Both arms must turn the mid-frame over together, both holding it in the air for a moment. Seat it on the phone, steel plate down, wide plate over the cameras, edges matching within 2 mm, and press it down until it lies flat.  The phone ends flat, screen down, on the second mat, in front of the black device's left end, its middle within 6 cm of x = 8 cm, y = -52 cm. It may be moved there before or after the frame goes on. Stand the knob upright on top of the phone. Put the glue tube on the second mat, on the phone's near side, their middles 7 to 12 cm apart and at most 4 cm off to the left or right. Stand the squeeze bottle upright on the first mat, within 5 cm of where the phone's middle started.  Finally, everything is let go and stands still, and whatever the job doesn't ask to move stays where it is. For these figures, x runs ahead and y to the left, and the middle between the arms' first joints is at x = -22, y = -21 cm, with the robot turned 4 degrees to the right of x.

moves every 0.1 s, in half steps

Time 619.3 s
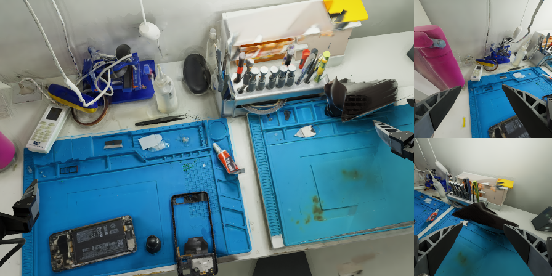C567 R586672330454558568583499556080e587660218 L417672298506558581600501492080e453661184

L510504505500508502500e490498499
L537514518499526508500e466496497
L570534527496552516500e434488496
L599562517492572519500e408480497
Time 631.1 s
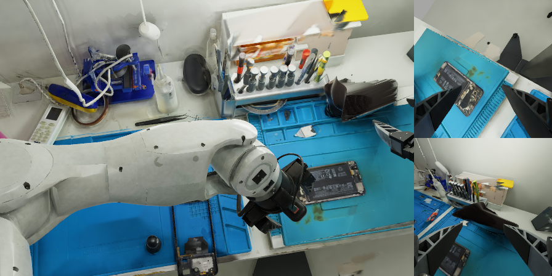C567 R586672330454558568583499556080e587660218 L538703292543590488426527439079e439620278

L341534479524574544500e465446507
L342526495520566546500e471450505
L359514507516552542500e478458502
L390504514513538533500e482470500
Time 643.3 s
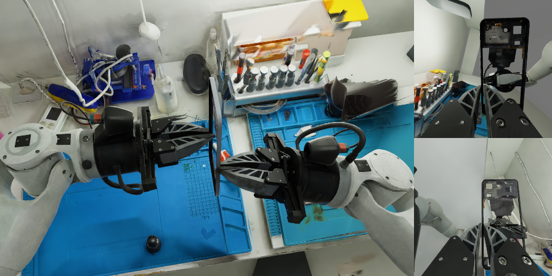C567 R505635290407462498486530594003e608646227 L503644307599497515513472405003e411648223

R498502500507490467497 L504504500503490468497
R498500500507490469497 L504502500503490470497
R498500500505490470497 L502502500503492472497
R498500498504494480497 L502502500502494480497
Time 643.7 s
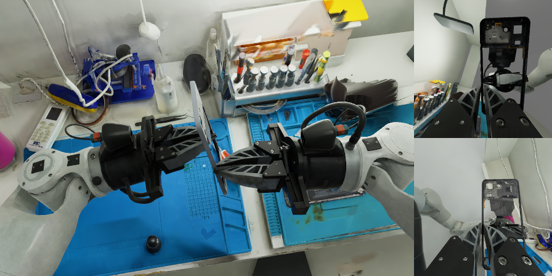C567 R504635290402486490486530594004e615638234 L503644307594474521513472405003e418654219

R500500500503496488497 L502502500501496488497
R500500500503498494497 L500502500500498496540
L500502502498498500540
L498500502500500500540
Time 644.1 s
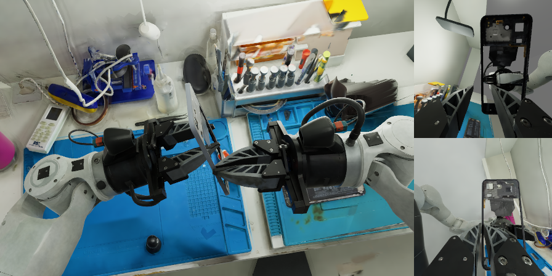C567 R504635290401489488486530594004e616637235 L504645307593471522513471405034e419655218

L496500502500500500540
L496500504500498500533
L498500504500498500517
L498500502500500500505
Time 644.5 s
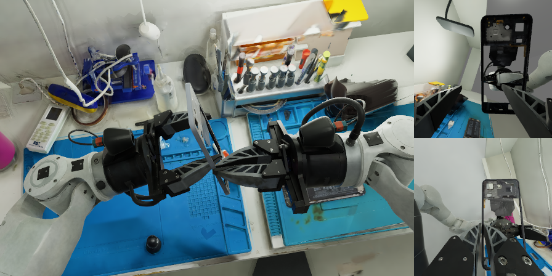C567 R504635290401489488486530594004e616637235 L504645307593471522513471405079e419655218

hold
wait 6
L467512493e489492489
L404532479e467476469
L388540477e461472464
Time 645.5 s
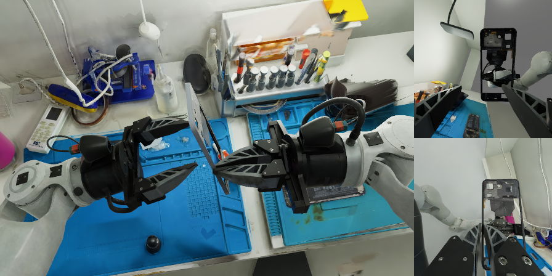C567 R504635290401489488486529595004e616637235 L492648304593470521512472405079e416653215

L439526490e480484480
L486508497
hold
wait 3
R500510500500500496497e502498502
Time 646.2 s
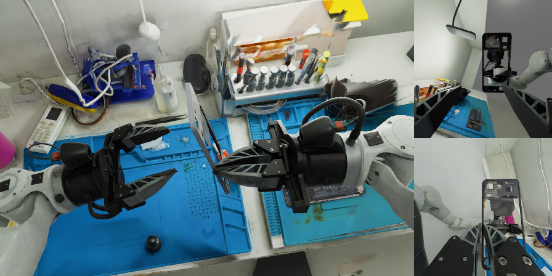C567 R504635290401490489486529595004e616636236 L487650303593471522513471405079e414651213

R498534496505496486497e505492509
R501568492509492473497e510482519
R509600489514490459497e513472527
R525624492519488448497e517464532
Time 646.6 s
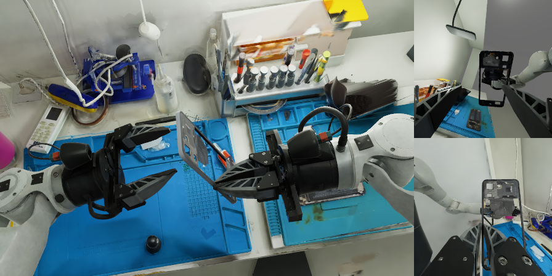C567 R505652288402514483487524596004e618632239 L487650303593471522513471405079e414651213

R548642501520486440497e519456536
R575648511524486434497e521448536
R604646522527486428497e519444532
R630634532527488428497e517440528
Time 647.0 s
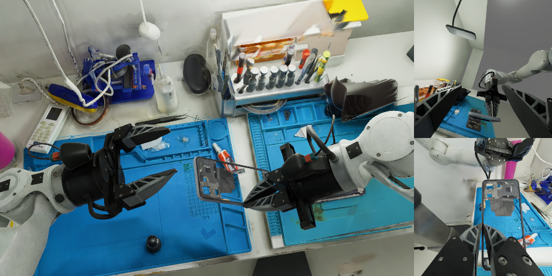C567 R522683290423561481486513598004e622623245 L487650303593471522513471405079e414651213

R647614542527490432497e516440524
R656592547524492434497e514442517
R652566547522492442497e511448513
R633542543519494452497e509454509
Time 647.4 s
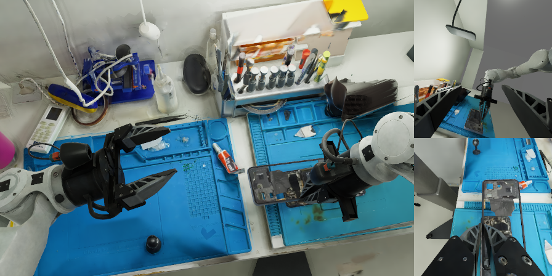C567 R552701299458590490483503598004e624612249 L487650303593471522513471405079e414651213

R605524534514496463497e506464505
R564510524510498479497e504478502
R525502510503500492497e502490500
R506502499
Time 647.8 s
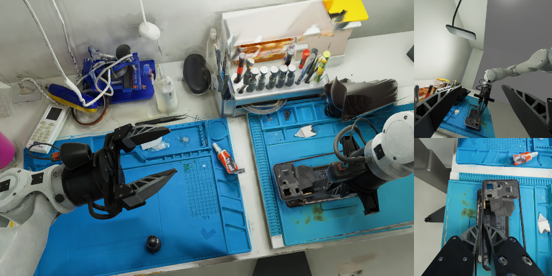C567 R564704303471596494481500598004e625608249 L487650303593471522513471405079e414651213

hold
hold
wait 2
R507508493e502492498
R522520482496504502497e504482496
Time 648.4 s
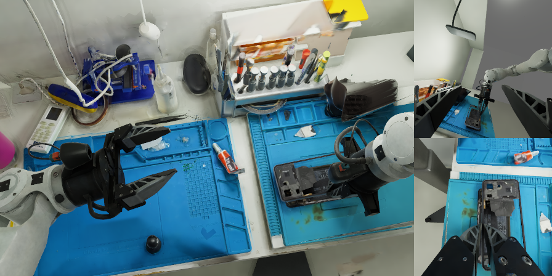C567 R564705302470595494482501598004e625607249 L487650303593471522513471405079e414651213

R528522481496504502497e505480494
R521514488e502488496
R507506493
hold
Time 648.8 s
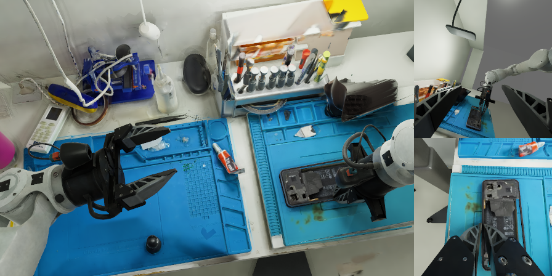C567 R567707300470595493484502599004e626605249 L487650303593471522513471405079e414651213

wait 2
R498504498
R500508498
R500508498
R500504498
hold
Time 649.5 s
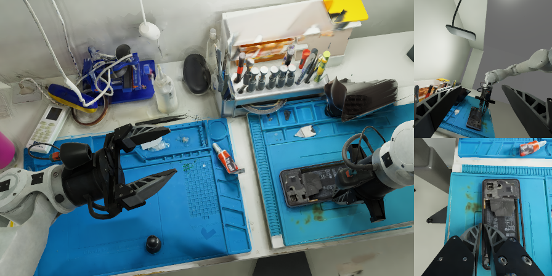C567 R567708300470595493484502599004e625606249 L487650303593471522513471405079e414651213

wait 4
R500502500500500500514
R500500500500500500506
hold
hold
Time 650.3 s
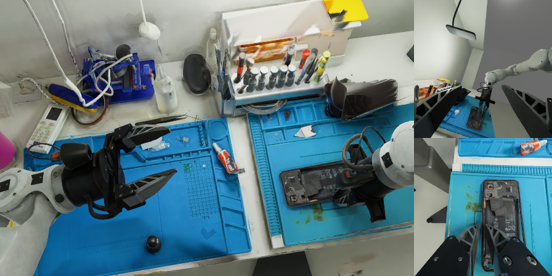C567 R568708300470595493484502599009e625606249 L487650303593471522513471405079e414651213

hold
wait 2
R498488500500500500506
R498476500500500500506
R495480508502498498540
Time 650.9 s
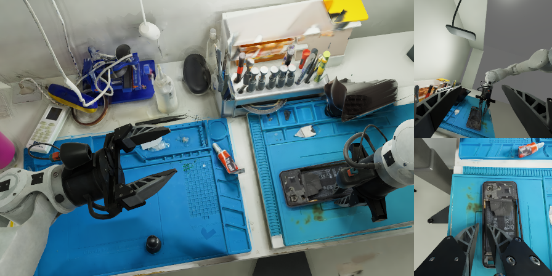C567 R568706300470595493484502599021e626605249 L487650303593471522513471405079e414651213

R493492515503498494540
R487496515502498496540
R482496516502500498523
R489496515502500496510
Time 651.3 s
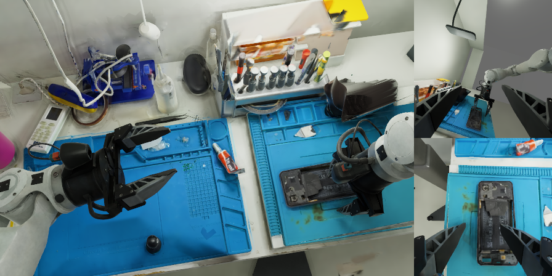C567 R567705302475597494484502599068e625608249 L487650303593471522513471405079e414651213

R489496515
R491498513502500498500
R495498514
R495498512500500496500
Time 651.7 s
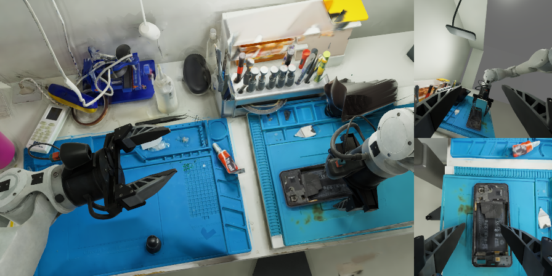C567 R566705304476597495484501599068e624611250 L487650303593471522513471405079e414651213

R497500512
R493500511502500498500
R495500510
R495498510502500498500
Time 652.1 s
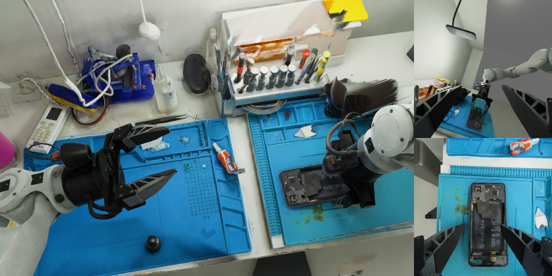C567 R565705306478598496484501599068e623614251 L487650303593471522513471405079e414651213

R495498510502500496500
R495500510
R491498509500500498500
R495498510
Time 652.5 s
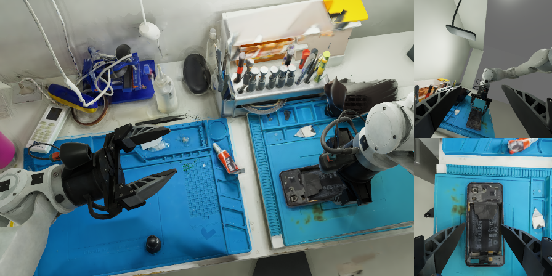C567 R564705308481598496484501599068e622616252 L487650303593471522513471405079e414651213

R495498508
R500500504
hold
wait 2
R500506502
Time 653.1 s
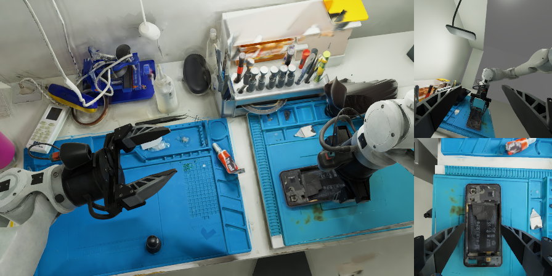C567 R564705309481598497484500599068e622617252 L487650303593471522513471405079e414651213

R500512502
R500510500
R498506500
R500506500
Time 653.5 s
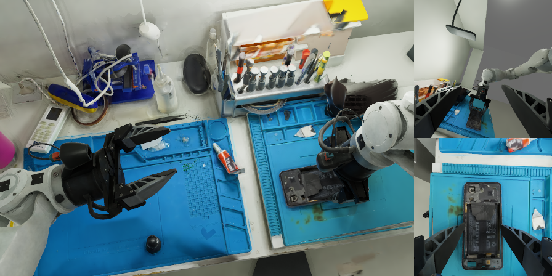C567 R564706309481598496484500599068e622618252 L487650303593471522513471405079e414651213

R500506500
R500506500
R498508500
R500508500
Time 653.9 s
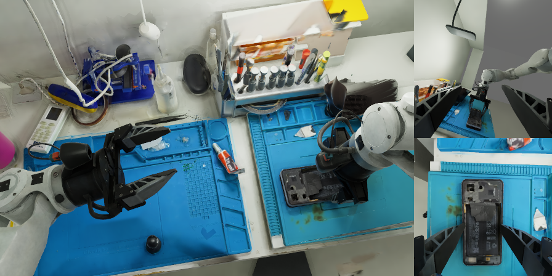C567 R564707309481598497484500599068e621618252 L487650303593471522513471405079e414651213

R500508498
R500508498
R500508498
hold
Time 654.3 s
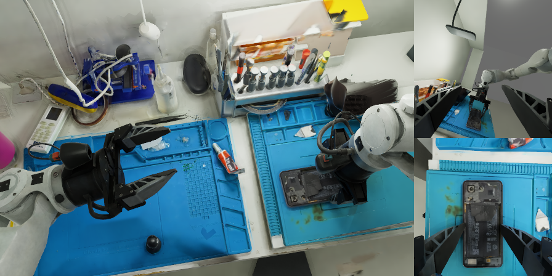C567 R564708309481598496484500599068e621619252 L487650303593471522513471405079e414651213

R500490500
R500478500
R498470500
R496480500
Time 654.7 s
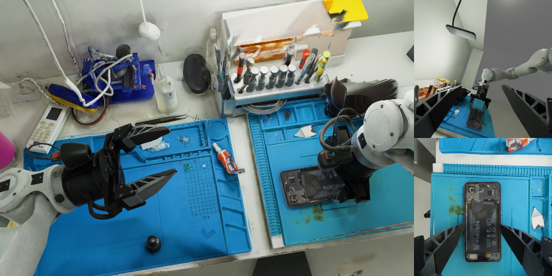C567 R564705309481598496485501599068e622617252 L487650303593471522513471405079e414651213

R496490500
R496496498
R496496498
R496496498
R496496498
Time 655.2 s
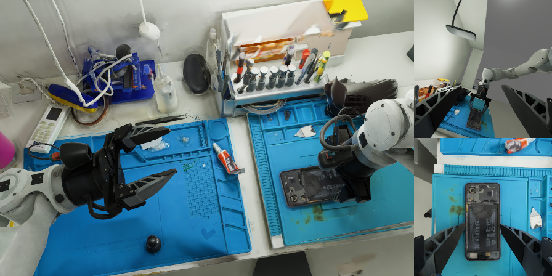C567 R564705309481598496485501599068e622617252 L487650303593471522513471405079e414651213

hold
hold
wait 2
L504502504500498500500e502502498
L513514513498494504500e508508499
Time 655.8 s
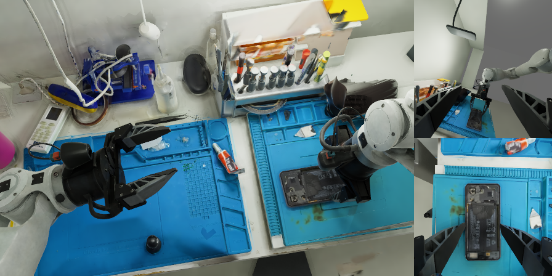C567 R564704309481598496484500599068e622617252 L487650303593471522514471405079e414651213

L523528528493488509500e518514498
L532540539491482515500e526520496
L535550552490476519500e535524495
L534558562490472521500e541528496
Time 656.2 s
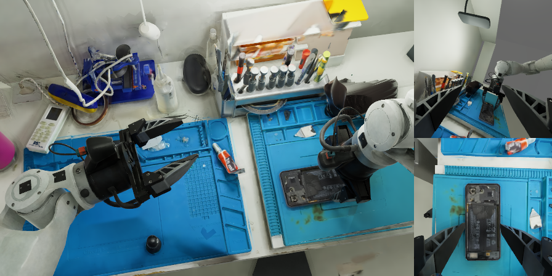C567 R564704309481598496484500599068e622616252 L494661313591486538532468411079e420655212

L528560569490468525500e547528496
L517560574491462527500e551528493
L503558577493456527500e555528491
L487556573493454529500e557526489
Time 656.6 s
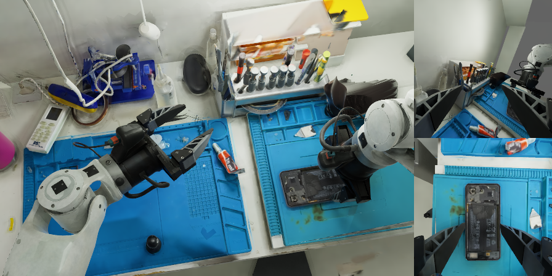C567 R564704309481598496484500599068e622616252 L496674330576507564563474427079e430661211

L471548570493452529500e557522491
L456536564495452528500e557520491
L445526553498454526500e555516491
L438518544500454524500e551512491
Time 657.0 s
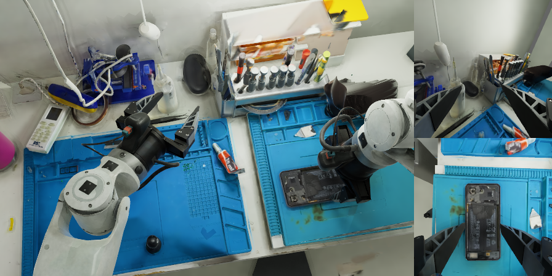C567 R564704309481598496484500599068e622616252 L485682342546523586589489455079e441665210

L439512532498458520500e545510492
L446506519498466516500e537506493
L457502512499476514500e527504495
L473502505499486508500e516502498
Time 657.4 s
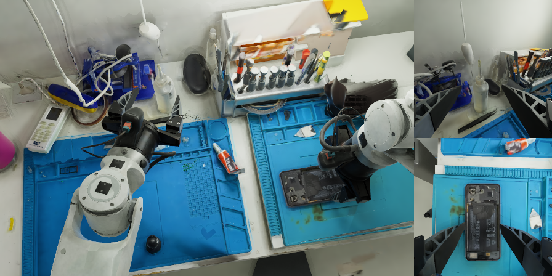C567 R564704309481598496484500599068e622616252 L475683346524528593597500475079e448666209

L490500503500494502500e508500499
hold
hold
hold
hold
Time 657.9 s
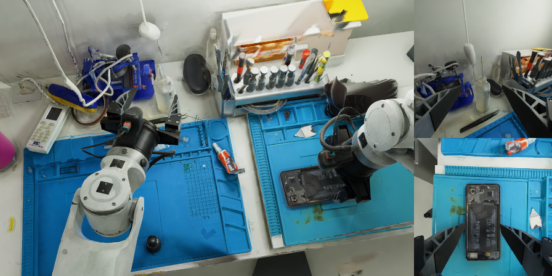C567 R564704309481598496484500599068e622616252 L475683347522528594597500477079e449666209

L504506520500500500467
L510514541500500500467
L513512549500500500480
L514510546
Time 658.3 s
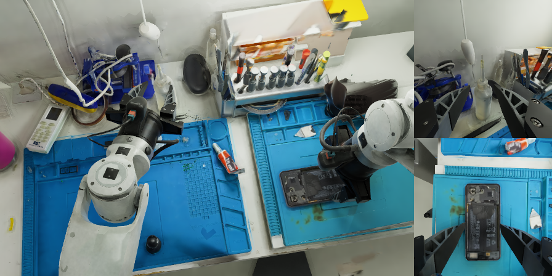C567 R564704309481598496484500599068e622616252 L476686354522528593597500477047e451667215

L511506537
L507506529
L506504521
L507504515
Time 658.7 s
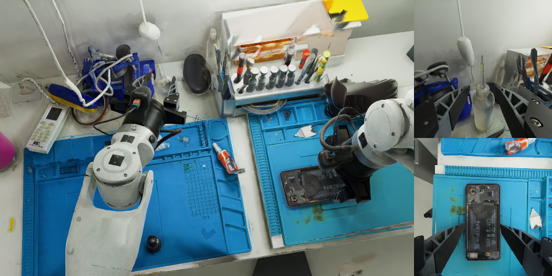C567 R564704309481598496484500599068e622616252 L477687359522528593597500477047e452666221

L505502511
L503502510
L503500506502500500460
L504498502502500500460
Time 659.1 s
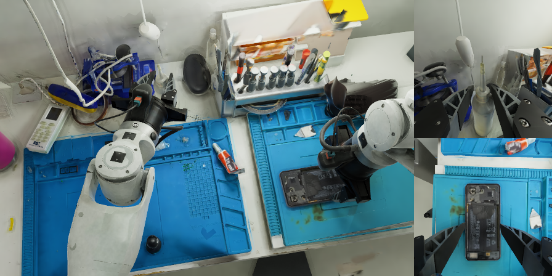C567 R564704309481598496484500599068e622616252 L478687361522528594597500478027e453666222

L504500500500500500468
L502500500500500500478
L502500500500500500478
L502500500500502500478
L503482492
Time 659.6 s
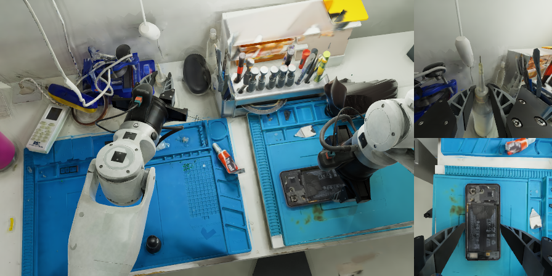C567 R564704309481598496484500599068e622616252 L478687360522528594597500477023e453666222

L504462484
L506438460
L505426442
L504454460
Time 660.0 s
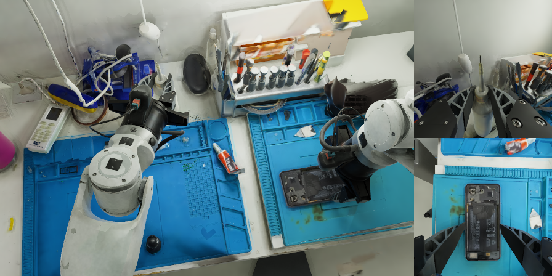C567 R564704309481598496484500599068e622616252 L479676353522528593597500477023e452667216

L499484488
L496500498
hold
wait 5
L498500498500500498490e505500494
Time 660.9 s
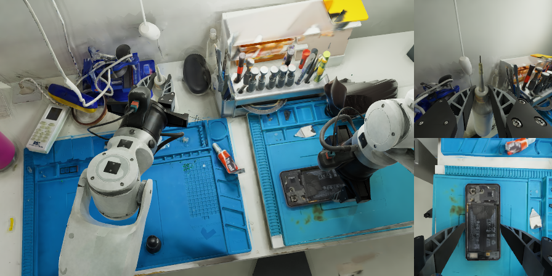C567 R564704309481598496484500599068e622616252 L479675352522528594597500477023e452667214

L489500487501500492490e510502481
L477500470503500486490e518500460
L458502452506500482490e526498438
L442506434506500480490e533494425
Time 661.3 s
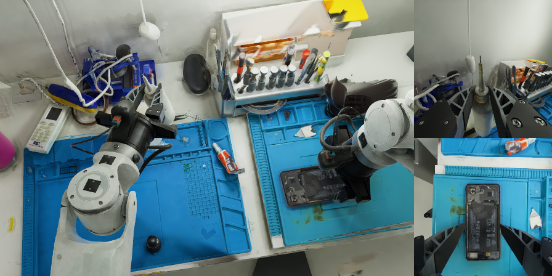C567 R564704309481598496484500599068e622616252 L474674345526522594596491475023e456666205

L424508414507500485490e536486413
L414512395507500491490e539478405
L409518377504500498490e542470401
L413520363502500504490e544460402
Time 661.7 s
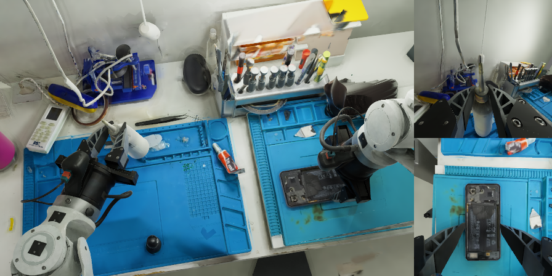C567 R564704309481598496484500599068e622616252 L458676323529515594595487472023e463662187

L423520356497502512490e541452407
L435520355493504515490e538448415
L451516363490506517490e533448427
L465516380490508517490e528452442
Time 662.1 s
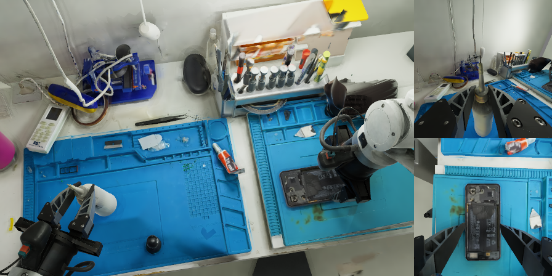C567 R564704309481598496484500599068e622616252 L447679295532522592595496468023e470652172

L478512410491508515490e520462458
L487508445493504509490e512476475
L494502477e507490491
L499502494
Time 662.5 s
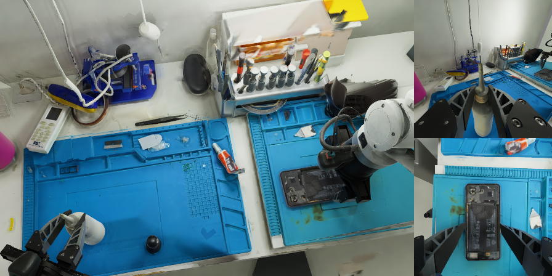C567 R564704309481598496484500599068e622616252 L444680285533528590594500466023e472648167

hold
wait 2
L502512498
L500524498
L502526500
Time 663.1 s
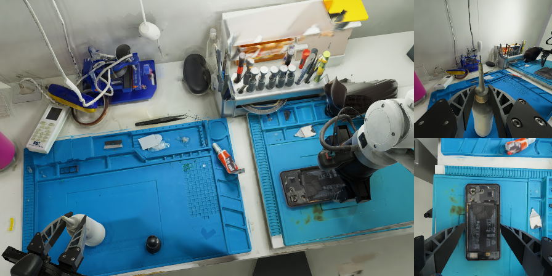C567 R564704309481598496484500599068e622616252 L444683285533528590594500466023e473648167

L502522502
L502516502
L500514500
L500510500
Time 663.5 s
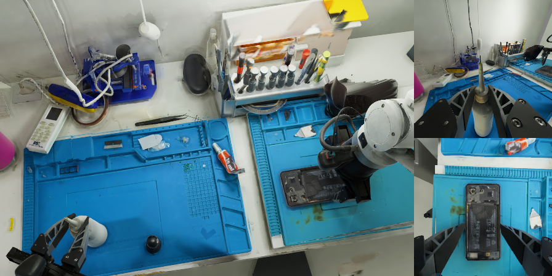C567 R564704309481598496484500599068e622616252 L444686285533528590594500466023e473649168

L500508500
L502504500500500500528
L502504500500500500528
L502502500500500500522
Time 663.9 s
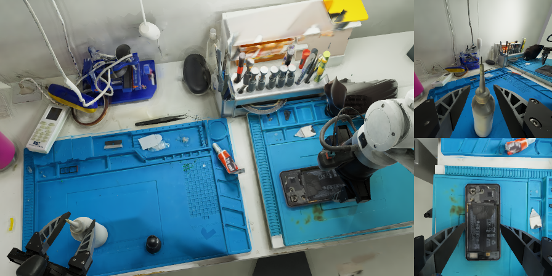C567 R564704309481598496484500599068e622616252 L444686285533527590594500466047e473649168

L500502500500500500505
hold
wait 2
L497492490
L492484477
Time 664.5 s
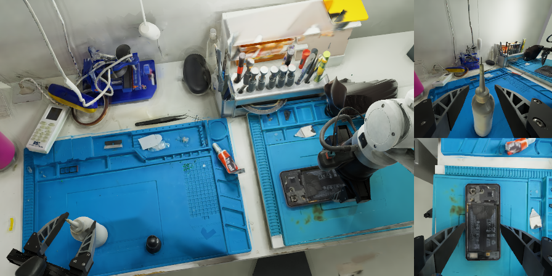C567 R564704309481598496484500599068e622616252 L444686285533527590594500466050e473649168

L484472458
L479466444
L485480462
L493496485
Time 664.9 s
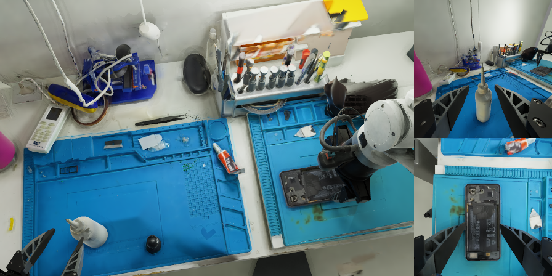C567 R564704309481598496484500599068e622617252 L441681276533527590594500466050e473644163

hold
hold
R490502501e498506502
R464504501501502508500e493512505
R424506499502502518500e489520511
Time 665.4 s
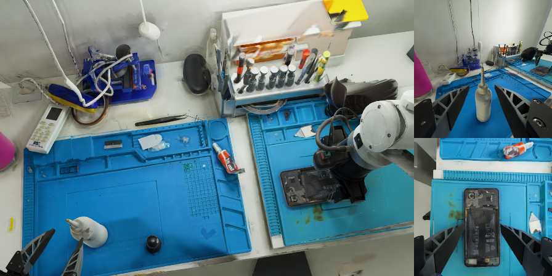C567 R559705308477597497485499599068e621618253 L441681276533527590594500466050e473644163

R390506496504504526500e484528517
R362500495503506532500e478534524
R342492491503506536500e471538531
R327482485501506536500e464540539
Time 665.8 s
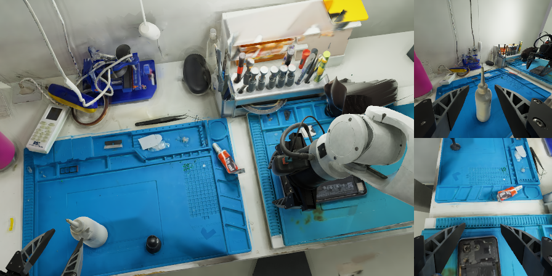C567 R532706306456590500492496600068e617624258 L441681276533527590594500466050e473644163

R323474477499506534500e457540546
R326468471499506532500e453536552
R337466460497504528500e449528555
R354468450496502520500e444522559
